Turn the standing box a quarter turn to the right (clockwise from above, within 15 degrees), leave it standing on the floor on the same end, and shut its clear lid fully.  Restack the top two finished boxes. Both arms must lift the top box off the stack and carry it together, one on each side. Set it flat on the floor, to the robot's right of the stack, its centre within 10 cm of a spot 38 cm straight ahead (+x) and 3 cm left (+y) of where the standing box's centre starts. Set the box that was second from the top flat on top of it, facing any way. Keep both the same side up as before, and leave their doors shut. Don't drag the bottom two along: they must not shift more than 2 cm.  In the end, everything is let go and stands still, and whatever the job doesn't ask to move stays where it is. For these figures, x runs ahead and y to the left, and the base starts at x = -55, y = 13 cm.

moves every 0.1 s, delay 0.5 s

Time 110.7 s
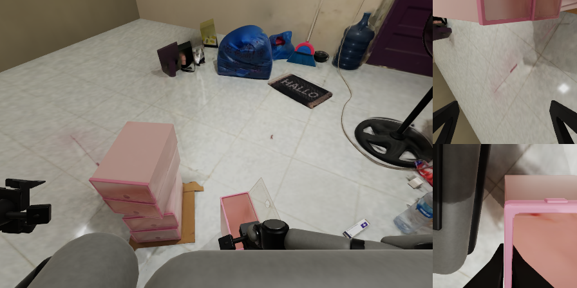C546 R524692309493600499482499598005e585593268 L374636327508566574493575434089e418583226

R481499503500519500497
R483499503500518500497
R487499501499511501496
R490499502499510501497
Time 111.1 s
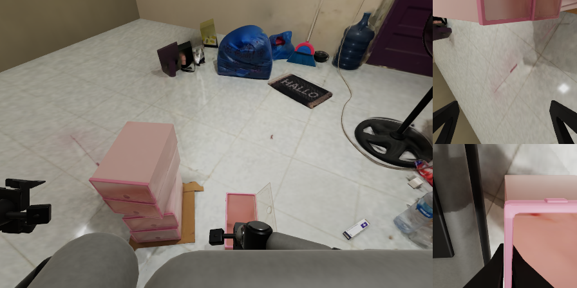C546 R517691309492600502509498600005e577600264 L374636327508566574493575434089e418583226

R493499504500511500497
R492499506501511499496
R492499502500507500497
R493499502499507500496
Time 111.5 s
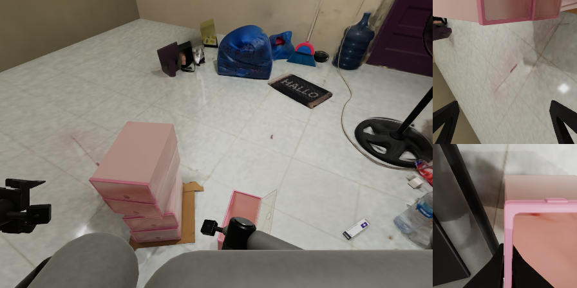C546 R510691311493600504533498594005e567605260 L374636327508566574493575434089e418583226

R496499504500508499496
R495499504500508500497
R495498503500506500496
R497499502500505499496
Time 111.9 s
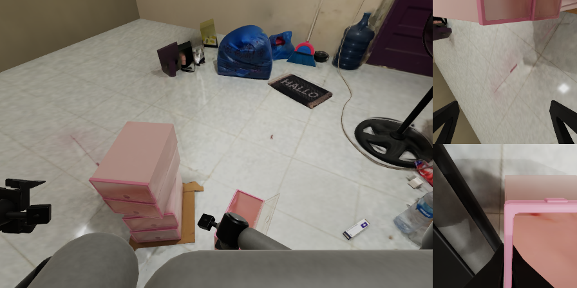C546 R507691312493600506546498589005e561608258 L374636327508566574493575434089e418583226

R499499502
hold
R502499500
R502499500
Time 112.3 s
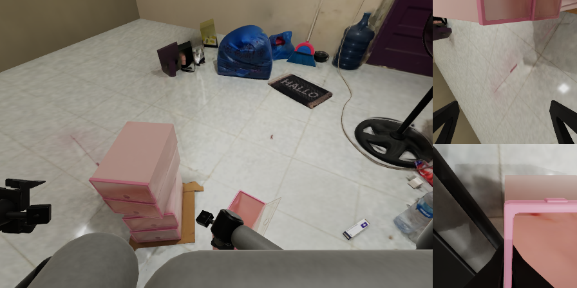C546 R505691314493600506554499584005e556609257 L374636327508566574493575434089e418583226

hold
hold
R501504501
R501508501
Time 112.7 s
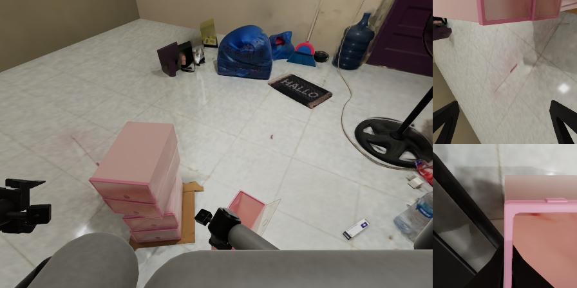C546 R504691314493600506557499582005e554609257 L374636327508566574493575434089e418583226

R500509500
R498505500
R497503502
R499505502
R499506502
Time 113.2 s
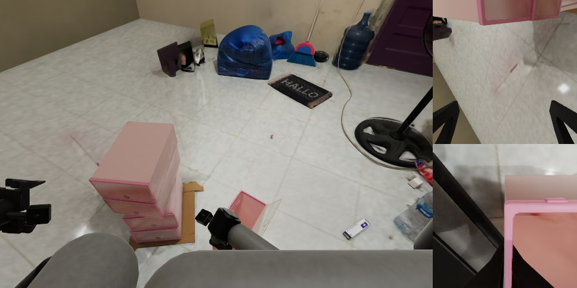C546 R504691314495600506557498582005e554609257 L374636327508566574493575434089e418583226

R499507502
R498504501
R498502501
hold
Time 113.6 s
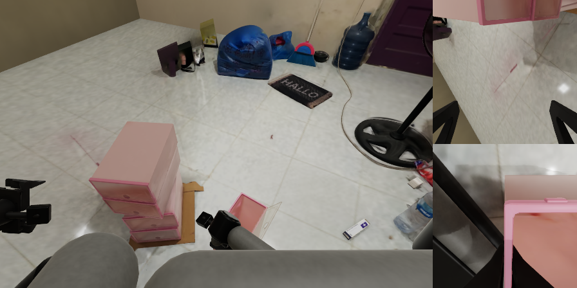C546 R505694313495600505558499582005e553609257 L374636327508566574493575434089e418583226

hold
R500502499
R501502499
hold
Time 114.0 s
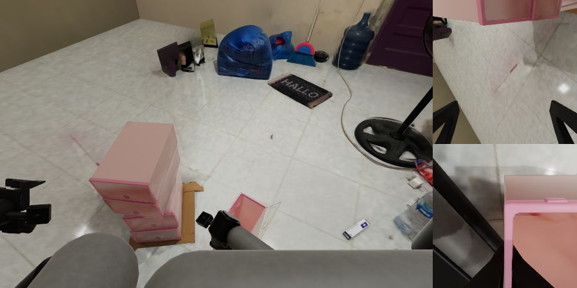C546 R505696314495600506558498582005e552609257 L374636327508566574493575434089e418583226

hold
R500499499500500501540
R500498499500500501540
R502476497500500500532
R504454497500500500511
R510446496
R522449498500499502500
R537458493501499502500
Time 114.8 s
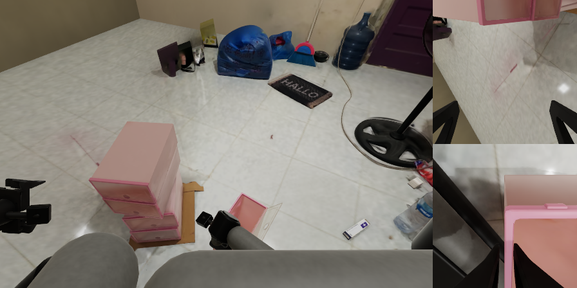C546 R505696314495600506558498582024e552609257 L374636327508566574493575434089e418583226

R542463489501499503500
R546468486500499503500
R546468484500500504500
R544481487 L499499499
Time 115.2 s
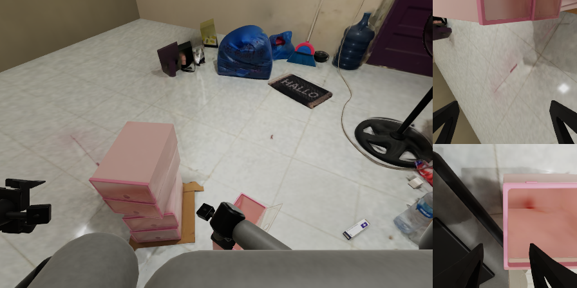C546 R507679314493599508558497581044e562608257 L374636327508566574493575434089e418583226

R539497485 L499500499
R535504484496499500500
R520501489497499501500
R513511494
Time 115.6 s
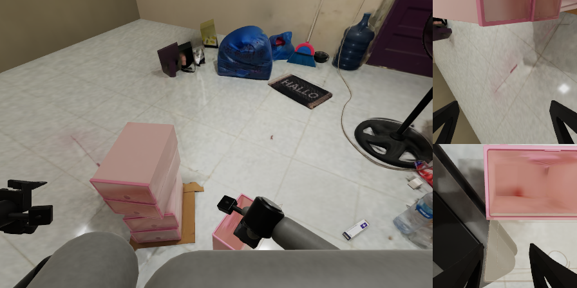C546 R523664312489599513558496582044e581603253 L374637327508566574493575434089e418583226

R514522496498499502500
R520527495
R507530499497499501500
R493530507497499502500
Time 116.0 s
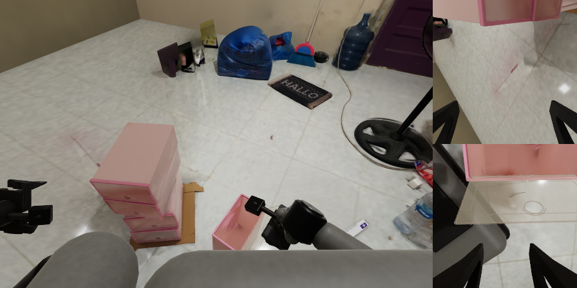C546 R540662309490599513559496581044e593597246 L374637327508566575493575434089e418583226

R489520510
R482501517
R476490521
R472486523
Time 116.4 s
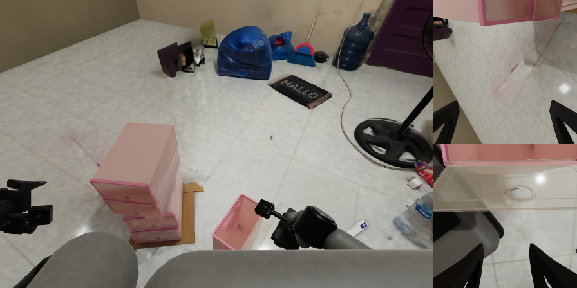C546 R546668310489598514559495581044e595597242 L374637327508566575493575434089e418583226

R475487521
R475489520
R474491520
R473495521
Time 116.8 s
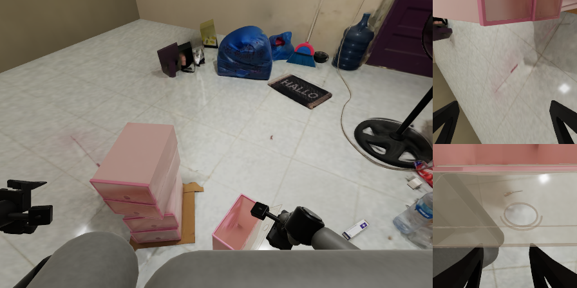C546 R543677314488599511558498581044e590600245 L374637327508566575493575434089e418583226

R473499521
R472503520
R472505519
R474511518
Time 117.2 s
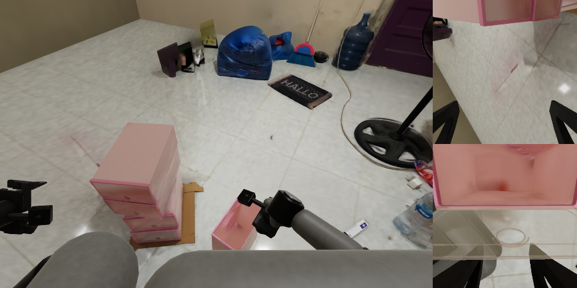C546 R534674323488599512558497581044e583602255 L374637327508566575493575434089e418583226

R476515518
R485510511
R492509509
R495511510
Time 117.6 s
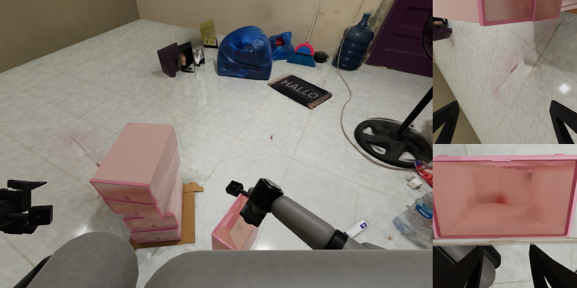C546 R526676331489599511559498581044e574603263 L374637327508566575493575434089e418583226

R495513506
R494509502
R495507500
R497507498
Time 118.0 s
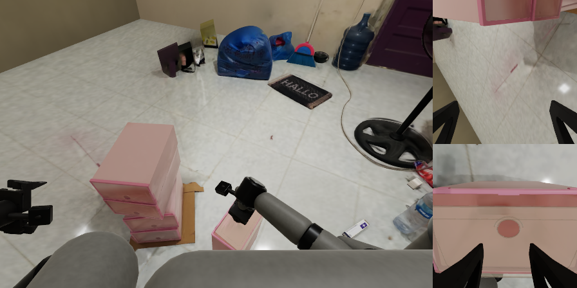C546 R518682335488599509558500581044e566604268 L374637327508566575493575434089e418583226

R499506497
R498504497
R497503497
R496504495
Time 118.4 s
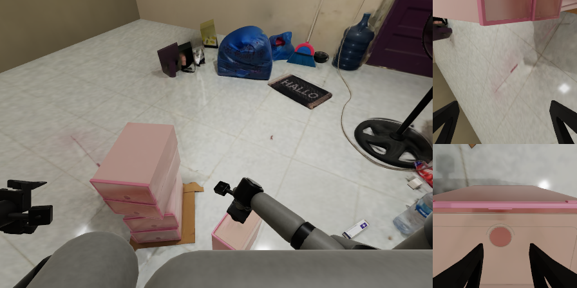C546 R517687338488599511558498582044e562604269 L374637327508566575493575434089e418583226

R498506493
R499506492
R500505491
R501505491
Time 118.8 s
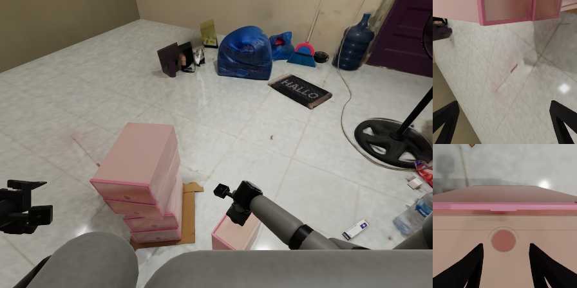C546 R516689337488599511558498581044e560604269 L374637327508566575493575434089e418583226

R501505491
R501505491
R501505491
R501506491
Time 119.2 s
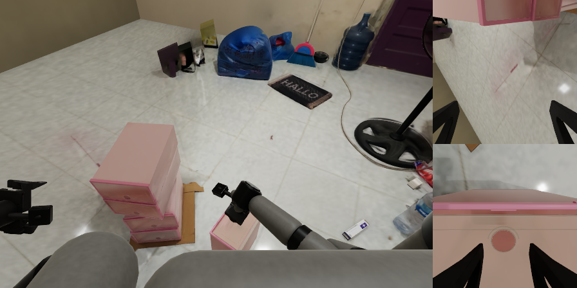C546 R515689338487598513558497581044e560605268 L374637327508566575493575434089e418583226

R501506491
R498493492501498500540 L501500502500502500486
R495481493504496499540 L501500503500503499486
R489471496506494499531 L502500506499503498494
R485466502507494499512 L503496511500503498500
R486465505508494499500 L505496512500504498500
R484467508510494499500 L505496513500505497500
R480470507511492499500 L504497514500505496500
R480475503510492499500 L503495515501505497500
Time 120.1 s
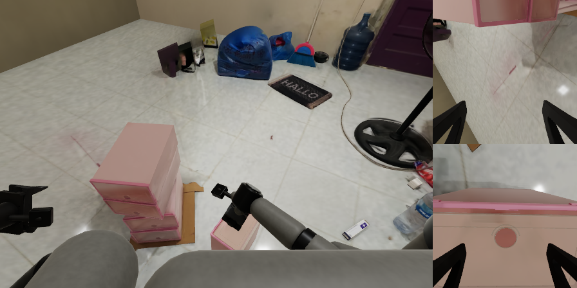C546 R514685336487598516555494583082e563605267 L374639327510567574493574434075e417582228

R479476505510493499500 L503493517502504498500
R478476507510494499500 L504495518501504498500
R472473506510493499500 L505497518500505497500
R480479505506495500500 L502494513501503498500
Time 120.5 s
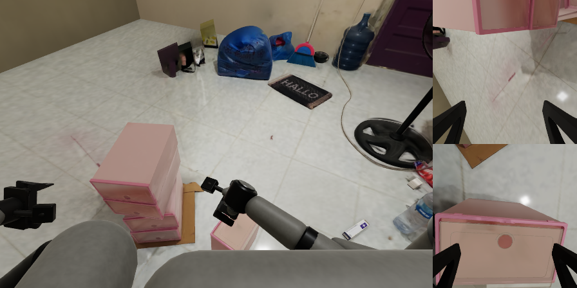C546 R508673338486596525549484586089e565604267 L376641330515568572493574433075e415581233

R479482506507495500500 L502489518503502499500
R475483507509494499500 L506496518501504497500
R466480506510492500500 L509501519500505496500
R462481507511491500500 L508494526502504496500
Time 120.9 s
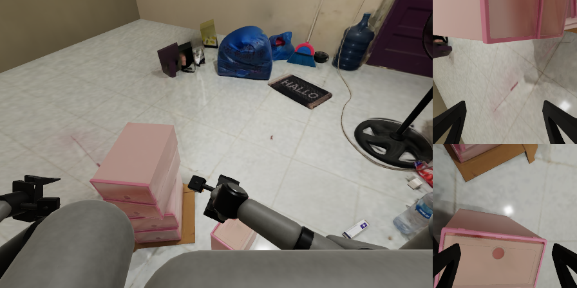C546 R498663340484591539538470587089e564603269 L378642336523567570493573432075e412577243

R464483509512492499500 L511490532504504495500
R466489509511493500500 L511498527503505495500
R466495508510493500500 L510509519500503497500
R481501505506496499500 L507512511499504496500
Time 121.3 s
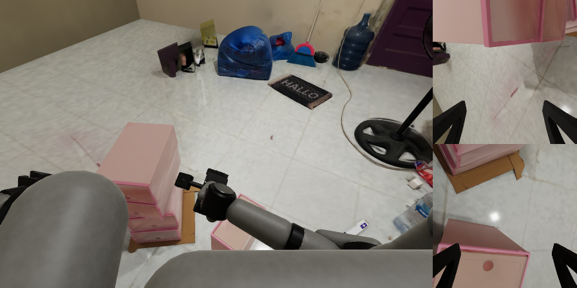C546 R489657343482586547531459586089e560602272 L378644339528568568491572431075e413574255

R480500504506495499500 L506508512500503497500
R488501503504497499500 L501504510501503497500
R482500501503496500500 L503504511501503497500
R483502502503496500500 L502506509500503498500
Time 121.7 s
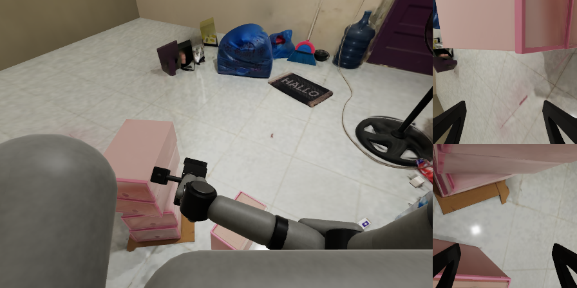C546 R476639347476579557522448582089e556593278 L381629350533564569491575434075e417563271

R481501502504495500500 L502506509500503498500
R483502501504496499500 L503505509500503498500
R486503500503497499500 L502505507500503499500
R488503500503497500500e493520509 L501505505
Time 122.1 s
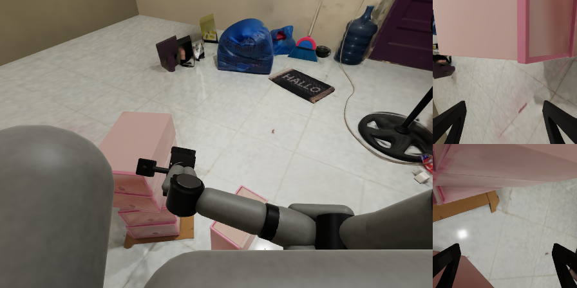C546 R469633351474573563517439577089e552595285 L385628356538564566491574433075e417566276

R490504500502497500500e495516504 L500505504499502499500e496517496
R492506497 L501502505e495519492
R491503498501498500500e495507503 L500506502
R492501498502498499500 L499507499499501501500
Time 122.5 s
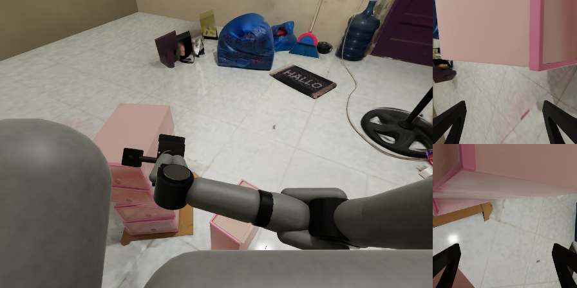C546 R463622350471569567514434574089e550591287 L387620358542563565492574434075e417563276

R491500498502497499500 L500502503
R494501498e497506504 L502500504
R496502498 L501500503
R498504497 L501503499e499508496
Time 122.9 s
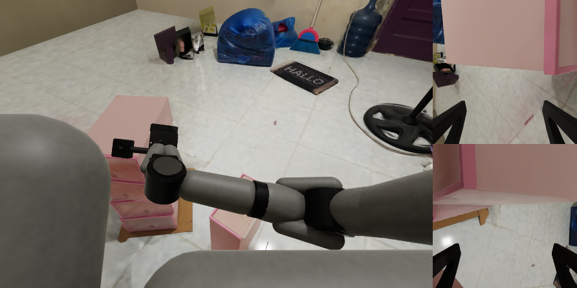C546 R459612351469567568511432572089e547585291 L387608360544561566492575435075e415557275

R498503496 L501501499e499507496
R498502496 L500503498
R498502496
R498502496
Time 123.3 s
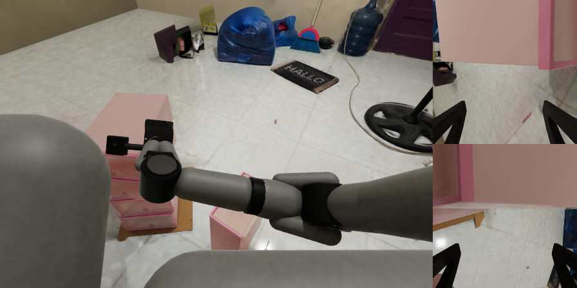C545 R458606354469564570510429570089e547581294 L387605362543563565491574434075e417555277

R498503496
R499502497
R499501498
R499501498
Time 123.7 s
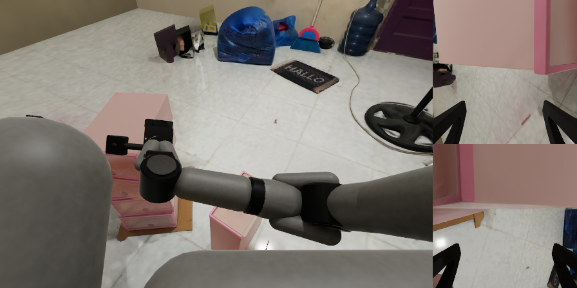C545 R458606354469564570510429570089e547581294 L388606361544563564492574434075e417556276

R499502498
R499501498
hold
R499501498
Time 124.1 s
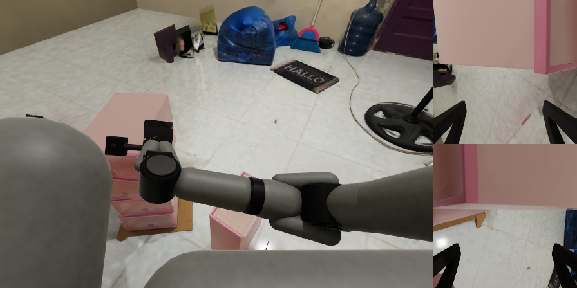C545 R458606353468565569509430570089e547581294 L388606361544563564491574433075e416556276

R499502498
R499502498
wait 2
R497511504 L504512504
R494522510 L507522508
R493534514e491524495 L510533511
R495538517 L513540512
R496529512 L515534511
R494517507 L511524505
R492510505 L510512503
R488503503501499501500 L511506502
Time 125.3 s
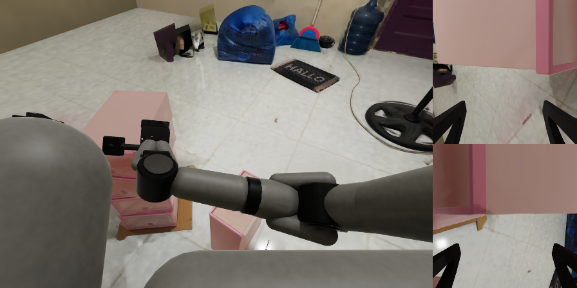C546 R455607354468565569509430571089e544582293 L388606364544563564489574434075e415557277

R487497500500499501500 L515504500e490517467
R484491498501498502500 L514508494499502500500e491512475
R481489496502497503500 L510510492498503500500
R481488496502496504500 L514509496499504499500
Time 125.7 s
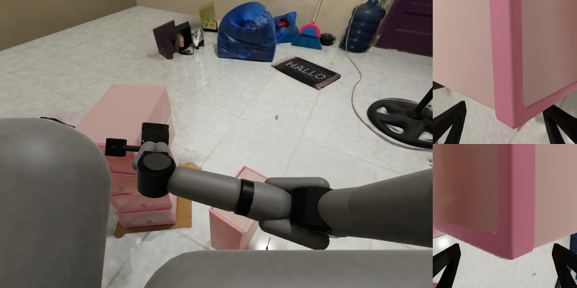C545 R452611359469566568508431571089e540581293 L391609367544564563490573433075e416558278

R480487495501495504500 L519509497499505499500e498507492
R480484495501495504500 L521508497499505499500e498506492
R479481494501495504500 L522506497499506498500e498505492
R480471494501495504500 L522497496499507498500
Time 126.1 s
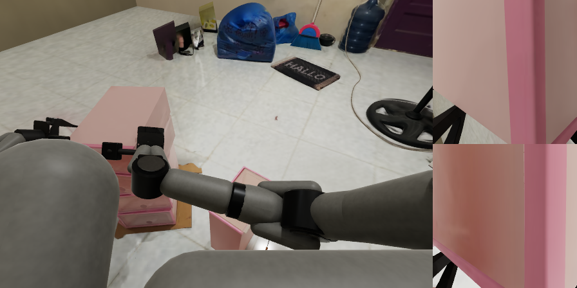C546 R450618362468567567507431572089e539585294 L395615370543562565491575434076e416568273

R480461493501495504500 L522487497499507498500e492497486
R479452493502495504500 L520481498500506499500
R477450493503494505500 L519480498500506499500e491492486
R478463492503494504500 L520493497499506499500
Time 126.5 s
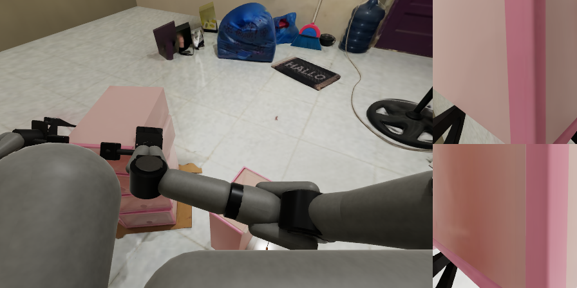C546 R449619362468567567507431572089e538585294 L394614370541563566491575434076e416568271

R479474492503494504500 L521504496499506499500
R479480491502494504500 L521510496499506499500
R479480491503494504500 L521510496499507499500
R480479492503494504500 L522508497499507498500
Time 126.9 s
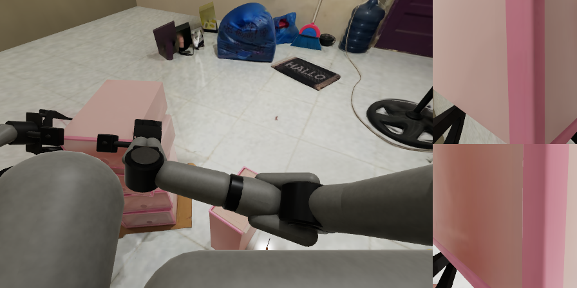C546 R449612362469568566508432573089e538582297 L395606370542562566491575435076e413566267

R479479492503494504500 L522508498499507498500
R479479492503494504500 L521509497499507499500
R480479492503494504500 L522509497499506498500
R479479492503494504500 L522508497500506498500
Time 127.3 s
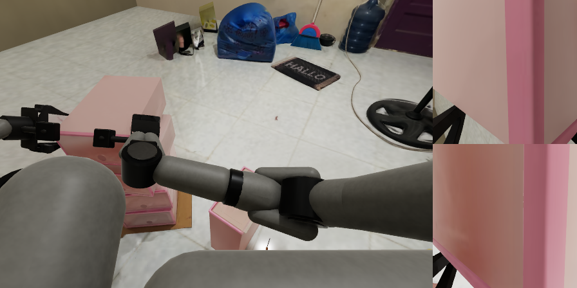C546 R449609362468568566508432573089e537581298 L394603370541563566491575435076e412564265

R479479492503494504500 L521509497499507498500
R479478492503494504500 L521508497499507499500
R479478492503494504500 L522509497499506498500e500505498
R479478492503494504500 L522508498500506498500
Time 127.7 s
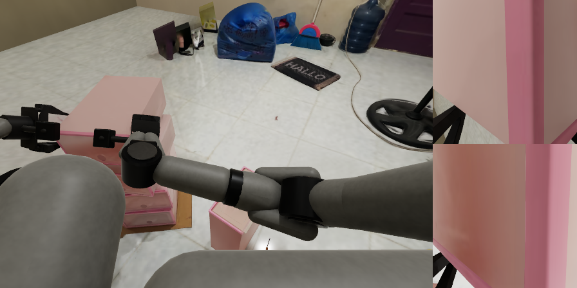C546 R449609362468568566508432573089e537581298 L394603370541563566491575434076e412564265

R479478492503494504500 L521508497500507499500
R479479492503494504500 L521508497500507499500
R490479498503494504500 L534507502500506498500
R501479504503494504500 L546507507500506498500
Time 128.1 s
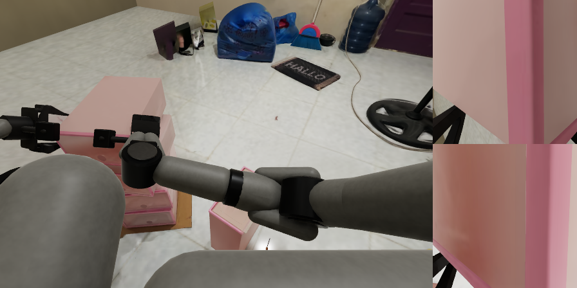C546 R449609362468568566508432573089e537581298 L394604370542563566491575434076e412564265

R510480509503493504500 L555509509500507498500
R510480509503492504500 L557509508500507497500
R511480510503493504500 L558509509500506497500
R499479504503493504500 L547509504500506497500
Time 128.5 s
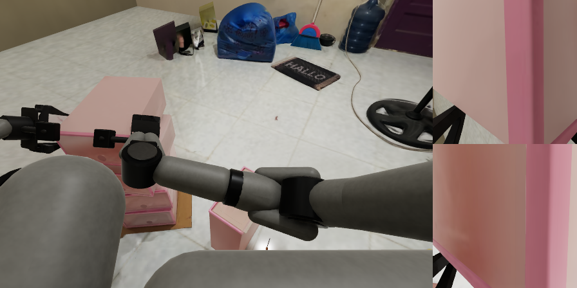C546 R449609362468568566508432573089e539581298 L395604370541563566491575434076e412565265

R499479504504493504500 L548508503500507497500
R504478507504493505500 L554507506500506497500
R510479511504493504500 L562508509500506497500
R499480504503493504500 L550510503500507497500
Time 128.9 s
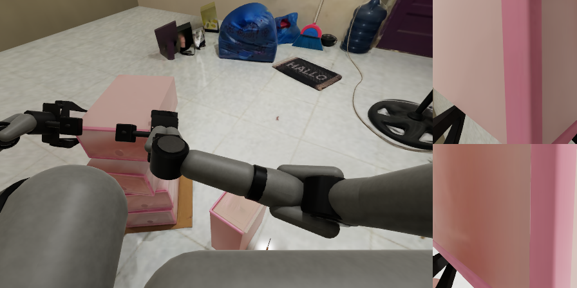C546 R461610368468568566508432573089e549582299 L407604375540564566491574434076e412567262

R498479504503493504500 L550508502500507497500
R503477508503493505500 L557505506500507497500
R510477512504493505500 L565505508500507496500
R498478505504493504500 L553506502500508496500
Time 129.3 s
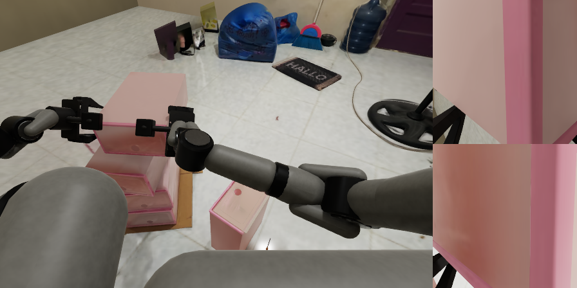C546 R471610373467567566507432573089e558583299 L417604380539563567492575434076e413570261

R497478504504494504500 L553506502500508496500
R501477507504493505500 L559506505500507497500
R509478511504493505500 L567505507500507496500
R496478505504493505500 L555504501500508496500
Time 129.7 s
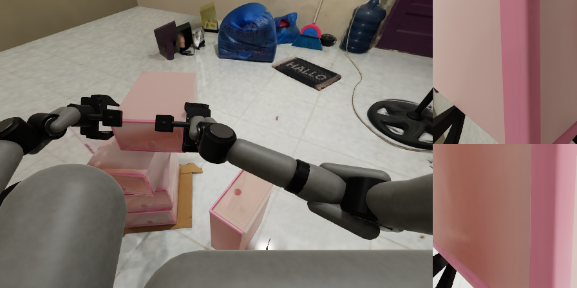C546 R481611378466568565506433574089e566583298 L427605384538563567493575434076e415573263

R495480504504493505500 L555507500500508496500
R500482506503493505500 L561509502499507497500
R507484509504493505500 L569510504499508496500
R495480503504493505500 L557507499500508495500
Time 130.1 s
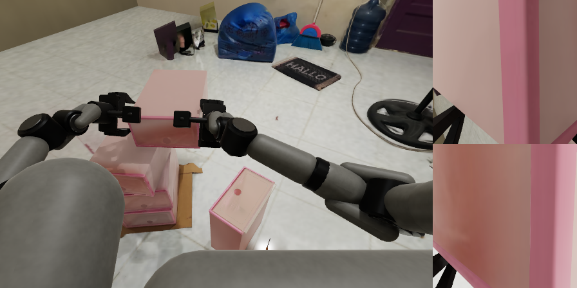C546 R492612383466568565505432574089e574582297 L437606388538563568494575434077e418576266

R493483502504493505500 L556509498500508495500
R497487505504493506500 L561514500500507496500
R504492508504494505500 L569517501499508496500
R492487503504494505500 L556512497499508495500
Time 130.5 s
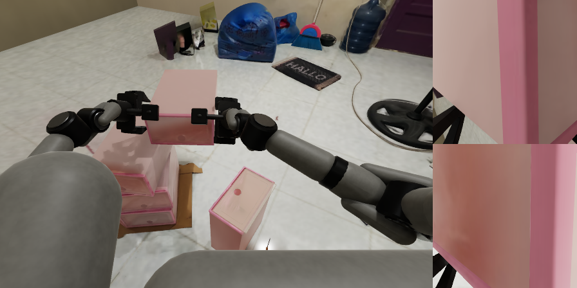C546 R502614388465568564504433574089e580582294 L447608392537563568494575434077e421579269

R490488502505493506500 L554514496500508495500
R494493504505493506500 L559519497500507496500
R501501504504494505500 L567527496498507495500
R489493501504494506500 L555518494499507495500
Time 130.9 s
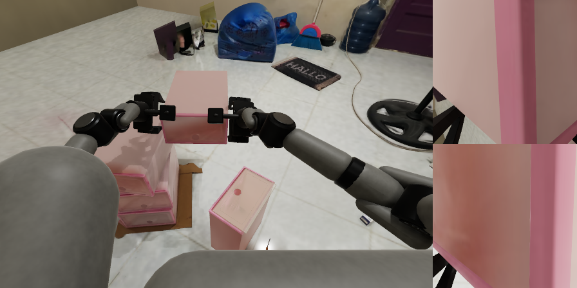C546 R511616391464568563503433574089e585582292 L456611395537563569494575434077e425582272

R486491502505493506500 L553516495500507495500
R489495504505493506500 L555521496500507496500
R495505502504493506500 L562530494498508496500e523509511
R486497500504494506500 L553520492499508496500
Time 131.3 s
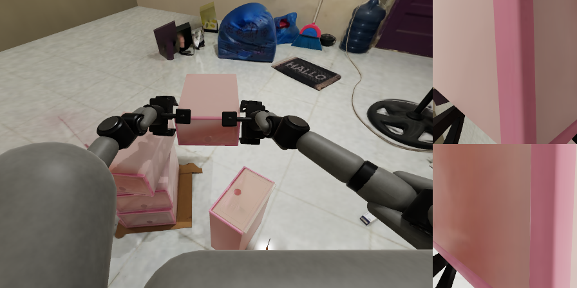C546 R522623394464568563503433574089e589582290 L467618398537563569494575434077e431586276

R484494502504494506500 L552517494500507496500
R486495505505493507500 L554519496501506496500
R493505505504494506500 L562527494499506495500
R484497502504494506500 L553518492499507496500
